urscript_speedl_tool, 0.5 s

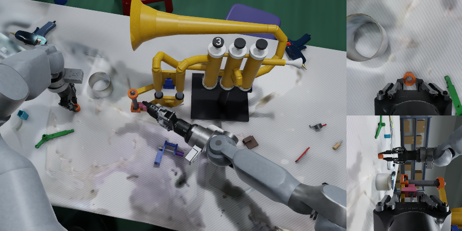R -93 901 448, -84 2 55, -1 -100 2, 35. L -375 1027 508, 0 100 0, -2 0 -100, 28. Camera 1046, 0 91 42, 100 0 0

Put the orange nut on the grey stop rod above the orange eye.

speedl(in_tool([0.000, 0.027, 0.001, -0.02, 0.00, -0.03]), a=5) # right
rq_move(255) # right
speedl(in_tool([0.000, 0.000, 0.000, 0.00, 0.00, 0.00]), a=5) # left
rq_move(255) # left
